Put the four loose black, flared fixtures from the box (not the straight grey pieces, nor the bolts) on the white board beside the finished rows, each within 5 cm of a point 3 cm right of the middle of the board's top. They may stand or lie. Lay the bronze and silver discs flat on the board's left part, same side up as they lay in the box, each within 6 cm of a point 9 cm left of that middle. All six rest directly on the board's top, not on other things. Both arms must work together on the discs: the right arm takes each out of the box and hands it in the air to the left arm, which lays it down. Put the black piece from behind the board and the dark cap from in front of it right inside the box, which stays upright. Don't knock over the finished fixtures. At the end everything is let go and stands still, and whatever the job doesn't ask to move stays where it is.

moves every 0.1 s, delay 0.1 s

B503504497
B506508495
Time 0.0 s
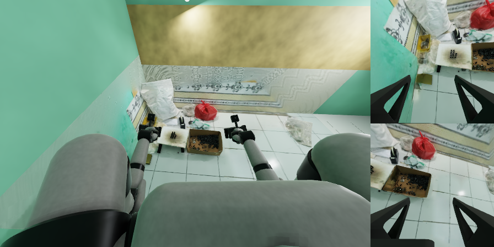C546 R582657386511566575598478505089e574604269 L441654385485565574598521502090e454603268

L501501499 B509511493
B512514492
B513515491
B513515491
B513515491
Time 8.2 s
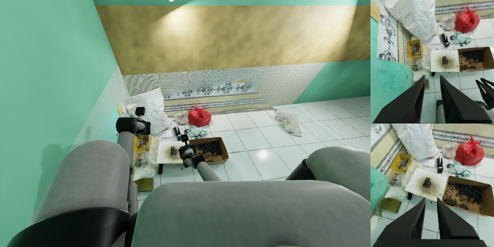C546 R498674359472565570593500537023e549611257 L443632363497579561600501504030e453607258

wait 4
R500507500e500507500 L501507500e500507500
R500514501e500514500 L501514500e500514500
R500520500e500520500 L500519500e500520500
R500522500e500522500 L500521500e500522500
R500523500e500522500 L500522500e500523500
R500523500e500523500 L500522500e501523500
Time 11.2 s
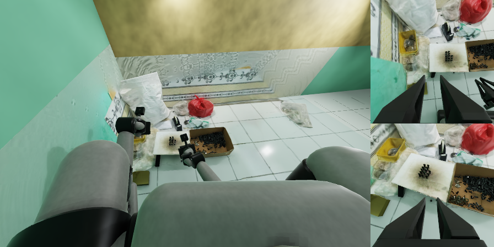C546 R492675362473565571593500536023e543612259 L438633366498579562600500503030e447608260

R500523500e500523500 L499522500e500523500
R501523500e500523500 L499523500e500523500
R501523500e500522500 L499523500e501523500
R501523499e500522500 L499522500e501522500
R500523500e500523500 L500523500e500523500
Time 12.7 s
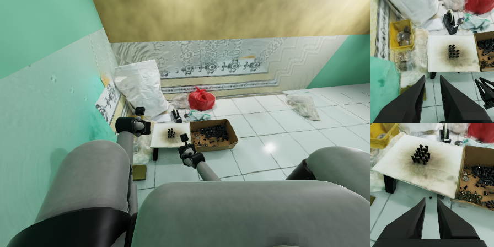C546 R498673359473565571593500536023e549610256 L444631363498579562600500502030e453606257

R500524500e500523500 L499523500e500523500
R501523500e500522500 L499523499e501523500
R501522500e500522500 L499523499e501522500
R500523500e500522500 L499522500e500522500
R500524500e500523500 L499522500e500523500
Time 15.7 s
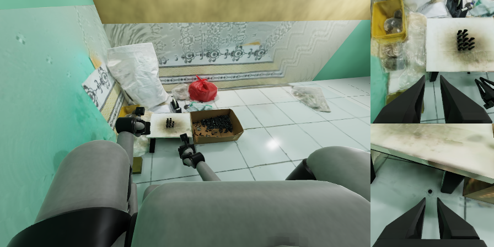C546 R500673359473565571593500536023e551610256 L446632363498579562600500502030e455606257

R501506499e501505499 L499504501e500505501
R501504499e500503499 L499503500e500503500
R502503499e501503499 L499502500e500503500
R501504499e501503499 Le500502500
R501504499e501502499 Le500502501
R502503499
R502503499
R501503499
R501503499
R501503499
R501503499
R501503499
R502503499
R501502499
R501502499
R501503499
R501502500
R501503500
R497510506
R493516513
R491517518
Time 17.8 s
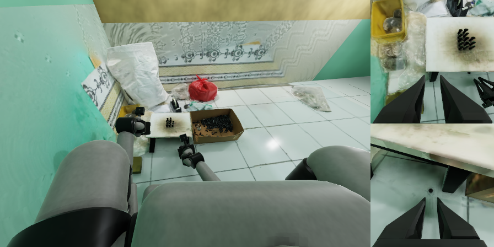C546 R497675362473565571593500536023e547609260 L444631365498579562600500502030e452606259

R491512522
R492507519
R492504515e484493515
R496503508e488498504
R497503502
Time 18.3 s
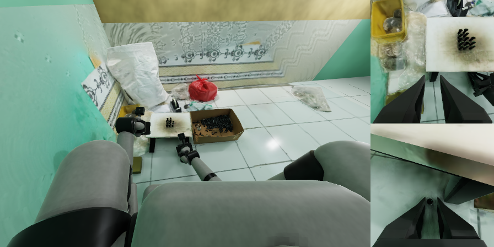C546 R495680370475565572594498535023e541605270 L444631365498579562600500502030e452606259

R497506497
R500508496
R500506496
R500504498e494503494
R499504498500499501477e494503494
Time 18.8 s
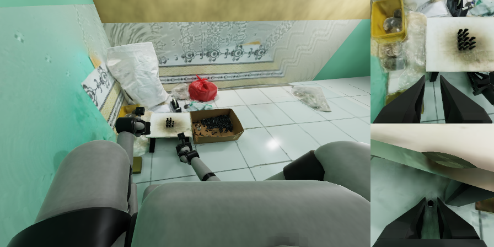C546 R494681370474565572594498535023e539605270 L444631365498579562600500503030e452606259

R498504498500500501477
R497502499500500501489
R499502499500500501490
R501504498500500501490
R501504498e504502501 Le500501500
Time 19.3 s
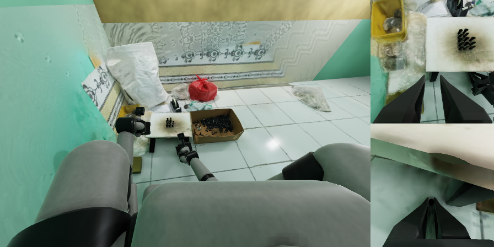C546 R493681370474564572594499535011e538605269 L444631365498579562600500503030e452606259

R501504498e507501504 Le500501500
R501504499e509500506 Le501502500
R502501501e508500506 Le501502500
R505492492 L501502500
R505493491e511509486 L503502500e500501500
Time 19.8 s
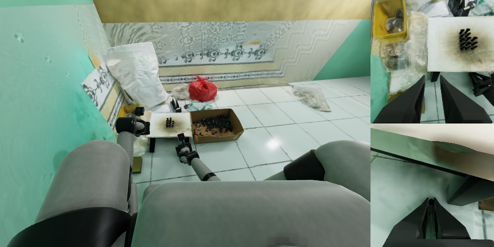C546 R493680369473564572594500535011e541605270 L443631365497579562600502503030e452606259

R508493484 L503501500
R515490474497496498490 L502501500
R522481469497492497490 L502501500
R531484473496486495490 L502501500
R534490476494481495490e550502483 L502501500
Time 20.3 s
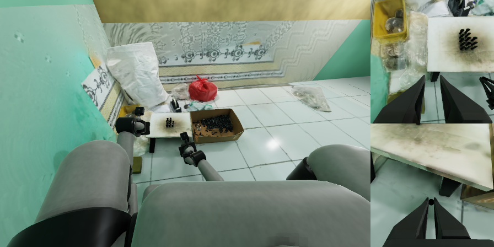C546 R499669361470564571591497541011e553609258 L442630365497579562600502503030e452605259

R536492479494480494490e552497490 L501501501
R537487484496481494490
R539486486497480493490 L501502500
R538487484496480493490 L501502500
R539487483495480493490
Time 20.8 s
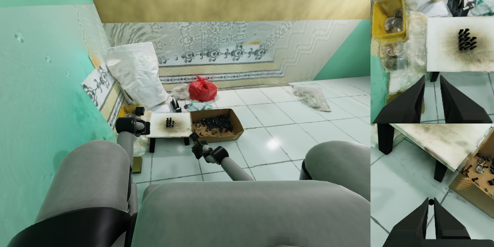C546 R515662352455572553572494570011e578605255 L443630365497579562600501503030e452605259

R538486484495481494490
R540485486496481493490 L500502500
R539484486496481493490
R537483485496480494490
R538482486497480494490
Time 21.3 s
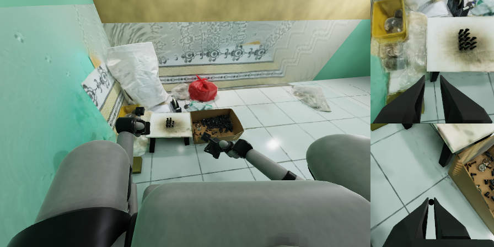C546 R532654343449581530544494590011e601589258 L443630365497579562600501503030e452605259

R538483486497480494490
R538483485496480494490
R537482486496481494490
R537482486496481494490
R529486488497485495490
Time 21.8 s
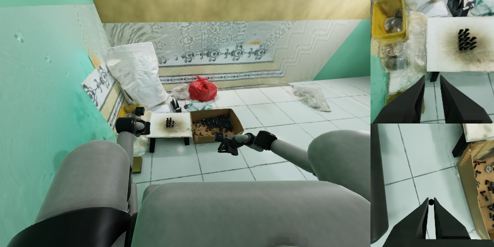C546 R550645336450586508511497599011e615570260 L443630365498579562600501503030e452605259

R523490491497489496490
R511495494498494498490
R505498498
hold
hold
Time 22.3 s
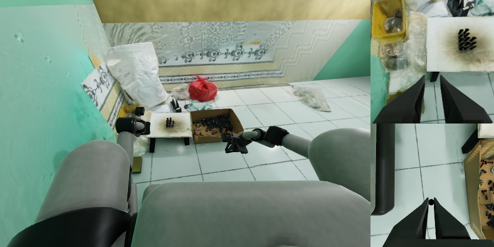C546 R557642334454589500499499600011e619561261 L443630365498579562600501503030e452605259

hold
B506501500
B510502500
B515502500
B518502500
B519501499
B520501499
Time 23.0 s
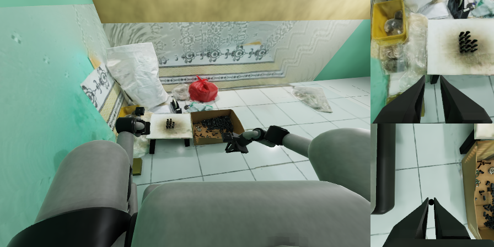C547 R556644332454589499498499600011e618563259 L441632362497579562600501503030e451607256

B520500499
B520500499
B520500499
B519500499
B519500499
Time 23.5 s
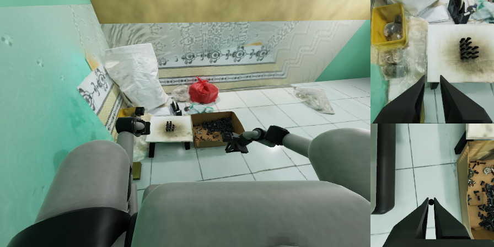C547 R557644331454589499498499600011e620563258 L443633361497579562600501503030e453607256

B519500499
B519500499
B520500499
B520500499
B520500499
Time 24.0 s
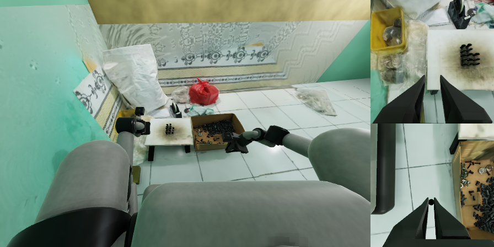C546 R557642335454589499498500600011e619561262 L442631365497579562600501503030e452606260

B519500499
B519501499
B519501499
B519501500
B520500499
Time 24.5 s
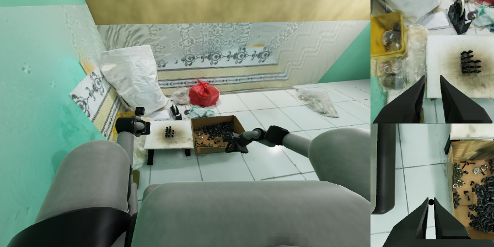C546 R555642334454589499497500600011e618561262 L441631364497579562600501504030e451605259

B520500499
B520500499
B520500499
B519500499
B519500499
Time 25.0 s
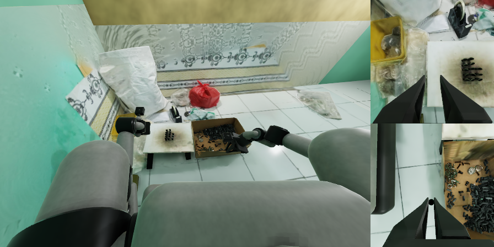C546 R555638332454589499498500600011e617558259 L440627362497579562600501503030e450602256

B519500499
B519500499
B519500499
B520500499
B520500499
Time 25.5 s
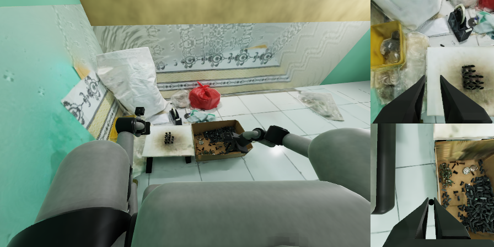C545 R557641335454589499496500600011e621561263 L443630363496579562600501504030e454605258

B520500499
B520500499
B519500499
B519500499
B519500499
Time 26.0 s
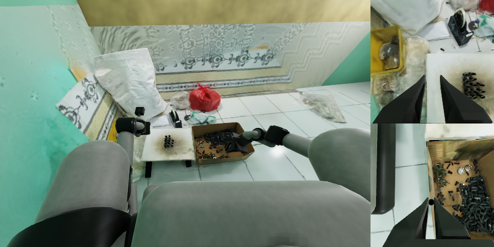C546 R555641335454589499497500600011e618560262 L441630365497579562600501503030e451604259

B519500499
B520500499
B520501499
B520501499
B519501499
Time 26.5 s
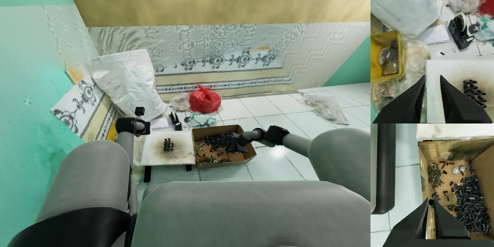C546 R562642332454589499498500600011e625562259 L448631362497579562600501503030e458606257

B519500499
B519500499
B519500499
B520500499
B520500499
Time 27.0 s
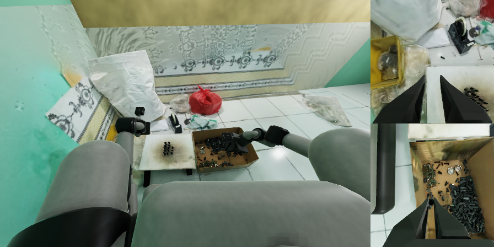C546 R555642335454589500499500600011e617562262 L441631367498579562600501502030e450606262

B520500499
B520500499
B519500499
B519500499
B519500499
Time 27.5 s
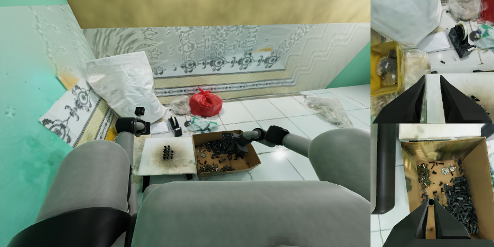C546 R557642333454589499497500600011e619562261 L442631363497579562600501504030e452606258

B519500499
B520500499
B520500499
B520500499
B519500499
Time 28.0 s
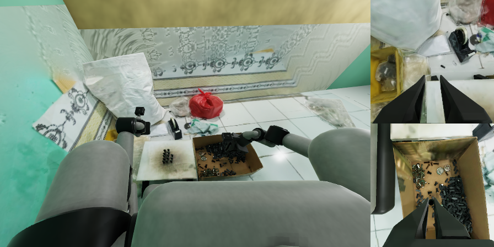C546 R556641334454589500499500600011e617561261 L442630366498579562600501502030e450605260

B519500499
B514500500
B510500500
B505500500
hold
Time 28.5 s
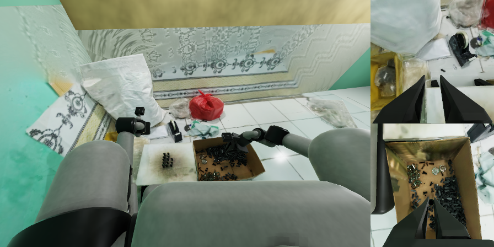C546 R553640332454589500499500600011e614560258 L438629363498579562600501502030e447604257

hold
hold
R503508498500496500490
R506514495500492501490
R513525491499487500490
R514532487499483501490
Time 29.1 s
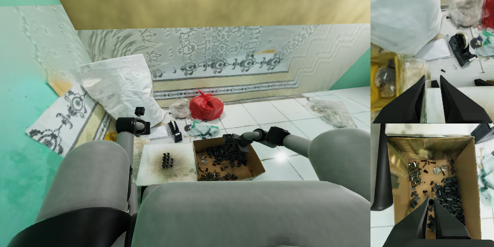C546 R555643330453588496490499599011e614561258 L439629363498579562600501502030e447604257

R515535486499481501490
R515535487499481501490
R514535489500482502490
R513536489500482502490
R509540491500485501490
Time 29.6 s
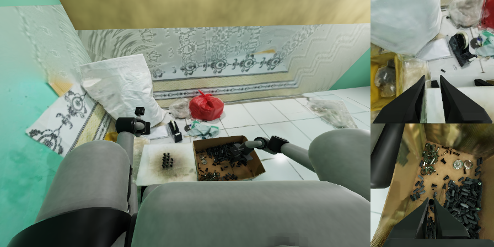C546 R563659324456587479458500591011e609571259 L439629363498579562600501502030e447604257

R505543494500489501490
R499532501500495501490
R496523503
R496514506
R497512506
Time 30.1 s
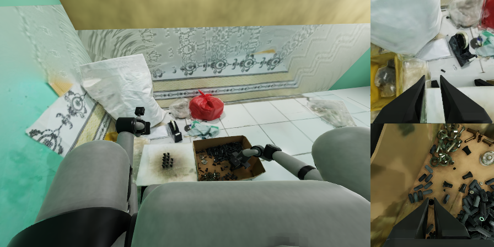C546 R566676320458586472446502584011e600582263 L439629363498579562600501502030e447604257

R499508504502500500514
R498503503501500501514
R498501504501500501512
R498501503
R499500503
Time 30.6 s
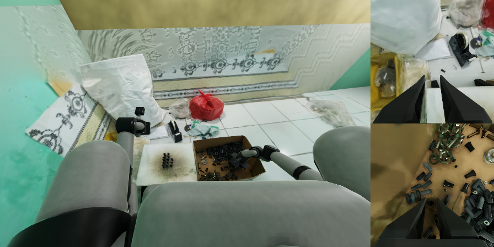C546 R566678320458586472446502584022e598583265 L439629363498579562600501502030e447604257

R499500503
R499501503
R498490503
R497479503
R488480504503493498500
R480490500503487496500
R468495501504483496500
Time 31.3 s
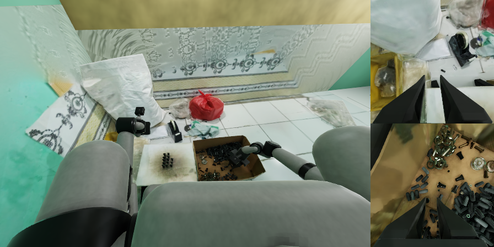C546 R563671322460588472441499581022e601581264 L439629363498579562600501502030e447604257

R464495505504483496500
R462496507505483496500
R459498507505482496500
R454502506505482497500
R451504507505482497500
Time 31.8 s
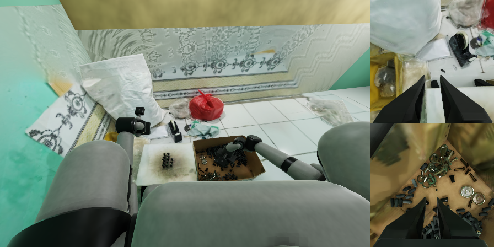C546 R546670323476592469420500560022e595583269 L439629363498579562600501502030e447604257

R460504506504486498500
R469504505502490498500
R485502504501495499500e491499512
R495502501e498496507
R499500502
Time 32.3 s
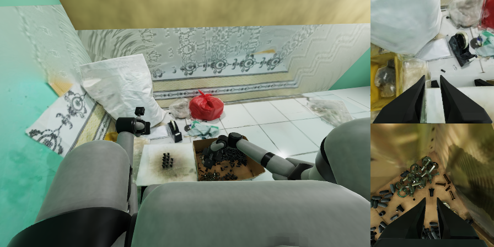C546 R531671324485594469410501544022e586587276 L439629363498579562600501502030e447604257

R500501502
R499502501
R498502501
R498501501
R497501502
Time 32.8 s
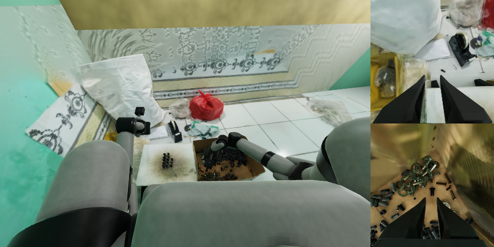C546 R532671325486594469410501543022e586586276 L439629363498579562600501502030e447604257

R497501502
R497501502
R497501501
R498501502
R498501501
R498501501
R498501500
R498501500
R498501500
R498501500
R496510498
R495520496
R495522494
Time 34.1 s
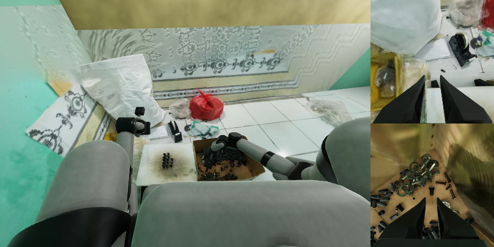C546 R532673325486594469410501544023e585586277 L439629363498579562600501502030e447604257

R493517492
R495511495
R497507498
R498505499
R498504500
